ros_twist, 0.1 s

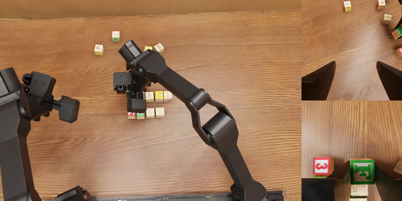R 374 105 58, -1 37 -93, 100 2 0, 26. L 308 305 204, 54 -19 -82, -33 -94 0, 59. Camera 18 39 904, 36 -1 -93, -4 -100 -1

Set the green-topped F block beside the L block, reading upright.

right_twist: {linear: {x: -0.003, y: 0.002, z: -0.012}, angular: {x: 0.00, y: 0.00, z: 0.00}}
right_gripper: {position: 0.019}
left_twist: {linear: {x: 0.000, y: 0.000, z: 0.000}, angular: {x: 0.00, y: 0.00, z: 0.00}}
left_gripper: {position: 0.060}
